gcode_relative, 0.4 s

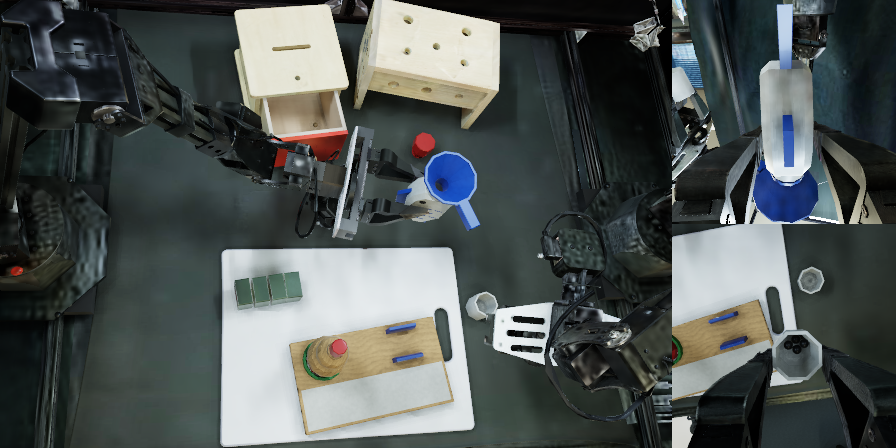R -153 -145 182, 30 -1 -95, -12 -99 -3, 35. L 23 -53 166, -22 -97 0, 97 -22 0, 33. Camera -252 200 863, 32 -18 -93, -6 -98 17

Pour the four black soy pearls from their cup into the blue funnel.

T1 G91 G1 X57.5 Y35.5 Z65.6 A6.6 B11.8 C7.7 S23.3
T2 G91 G1 X0.0 Y0.0 Z0.0 A0.0 B0.0 C0.0 S20.6
